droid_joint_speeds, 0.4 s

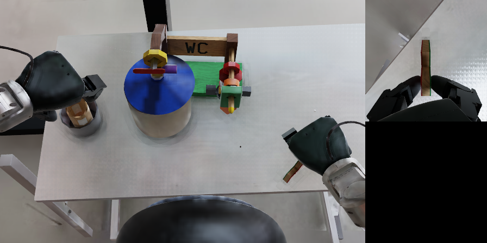R joints -72 -69 123 -18 -8 42 -39, 286 -203 56, 22 -18 -96, 72 69 4, 10, tips -13 78 128, -13 96 126, -50 44 61. L joints -55 79 -56 16 31 -37 8, 332 215 163, 2 -1 -100, 50 -87 2, 52, tips 31 54 123, 34 116 129, 53 42 46. Camera -8 5 766, 46 3 -89, 1 -100 -3

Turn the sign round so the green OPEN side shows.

[-0.21, 0.04, 0.14, 0.54, -0.43, -0.91, -0.15, 1.00, 0.000, 0.000, 0.000, 0.000, 0.000, 0.000, 0.000, 0.000, 0.000, 0.00, 0.00, 0.00, 0.00, 0.00, 0.00, 0.00, 0.39, 0.000, 0.000, 0.000, 0.000, 0.000, 0.000, 0.000, 0.000, 0.000]
